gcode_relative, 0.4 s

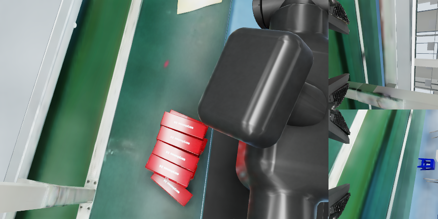R 375 -438 146, 75 30 -59, 38 -93 1, 82. L 374 339 279, 93 -24 -27, -25 -97 2, 82. Camera 183 174 994, 5 -26 -96, -98 -19 0

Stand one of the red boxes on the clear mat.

T1 G91 G1 X-15.0 Y40.0 Z5.5 A-1.3 B4.7 C-1.5 S82.4
